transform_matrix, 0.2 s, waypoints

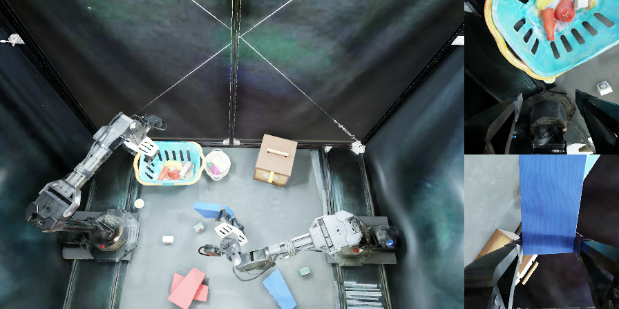R 65 13 166, 86 24 -45, 26 55 79, 53. L 238 329 250, -4 1 -100, -50 -87 1, 62. Camera -222 7 1252, 43 -1 -90, 1 -100 2
right matrix: -0.437 0.262 0.861 0.065 0.799 0.553 0.237 0.013 -0.414 0.791 -0.451 0.166; gripper: 0.053
left matrix: 0.866 -0.499 -0.042 0.238 -0.499 -0.867 0.013 0.329 -0.043 0.009 -0.999 0.250; gripper: 0.062

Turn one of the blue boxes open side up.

right matrix: -0.473 0.143 0.870 0.082 0.691 0.672 0.265 0.018 -0.547 0.726 -0.417 0.169; gripper: 0.042
left matrix: 0.866 -0.499 -0.043 0.238 -0.499 -0.867 0.014 0.329 -0.044 0.009 -0.999 0.250
